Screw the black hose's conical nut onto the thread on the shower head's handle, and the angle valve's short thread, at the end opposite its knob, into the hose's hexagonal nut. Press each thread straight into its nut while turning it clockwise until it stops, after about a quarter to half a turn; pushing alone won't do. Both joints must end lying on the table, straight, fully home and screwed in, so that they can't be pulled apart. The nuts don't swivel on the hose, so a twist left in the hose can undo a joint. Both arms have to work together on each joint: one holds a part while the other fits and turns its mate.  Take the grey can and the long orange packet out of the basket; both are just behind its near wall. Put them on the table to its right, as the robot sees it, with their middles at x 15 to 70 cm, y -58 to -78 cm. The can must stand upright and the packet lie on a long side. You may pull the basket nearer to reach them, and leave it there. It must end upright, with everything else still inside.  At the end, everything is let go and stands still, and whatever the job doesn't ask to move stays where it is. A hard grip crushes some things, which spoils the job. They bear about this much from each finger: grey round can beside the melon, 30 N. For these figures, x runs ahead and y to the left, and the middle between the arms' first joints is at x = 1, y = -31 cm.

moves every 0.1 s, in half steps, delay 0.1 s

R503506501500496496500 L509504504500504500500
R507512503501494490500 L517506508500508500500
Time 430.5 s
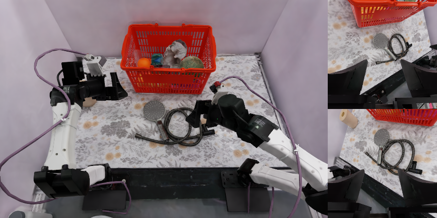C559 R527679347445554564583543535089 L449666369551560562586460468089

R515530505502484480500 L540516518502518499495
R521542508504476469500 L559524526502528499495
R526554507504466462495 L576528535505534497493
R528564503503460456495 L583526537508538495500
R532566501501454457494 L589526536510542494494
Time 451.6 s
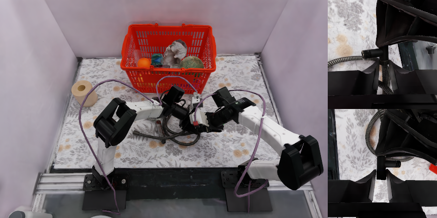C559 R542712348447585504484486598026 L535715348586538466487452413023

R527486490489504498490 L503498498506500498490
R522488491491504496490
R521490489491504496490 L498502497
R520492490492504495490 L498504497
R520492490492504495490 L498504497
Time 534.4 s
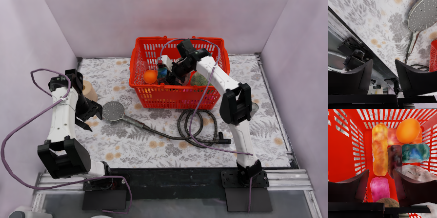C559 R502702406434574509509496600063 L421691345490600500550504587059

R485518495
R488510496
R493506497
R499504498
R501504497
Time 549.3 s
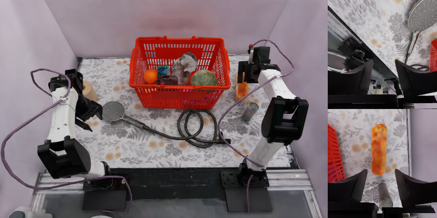C559 R600697406518576562598487487073 L421691345490600500550504587059

R491414415492498503500
R492454443492498503500
R493490467489498502500
R492510477489496502500
R494506483492498503500
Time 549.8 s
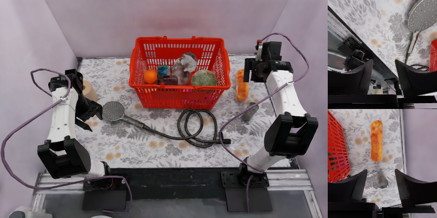C559 R600685397519576562598487486073 L421691345490600500550504587059

R494502487494498502500
R495502489
R496498493
R497496499
R498494501
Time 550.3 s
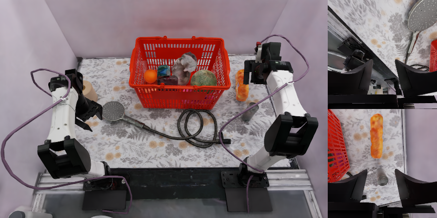C559 R600687395518579559598487487073 L421691345490600500550504587059

R499492503
R499492503
R499492503
R499494503
R499496503
hold
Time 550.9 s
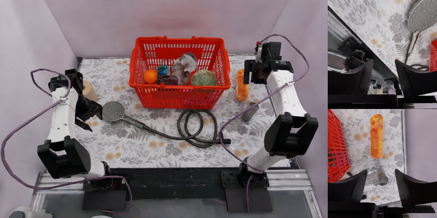C559 R600686396518578559598487487073 L421691345490600500550504587059

hold
hold
hold
hold
hold
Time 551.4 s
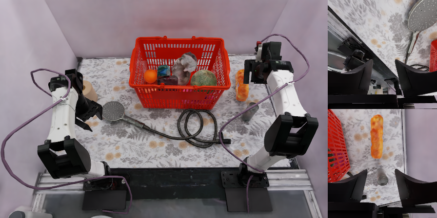C559 R600686396518578559598487487073 L421691345490600500550504587059

hold
hold
hold
hold
hold
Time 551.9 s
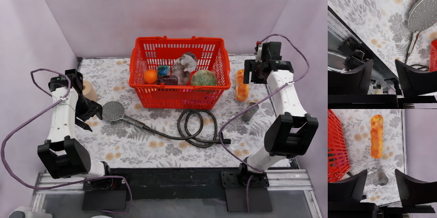C559 R600686396518578559598487487073 L421691345490600500550504587059

done
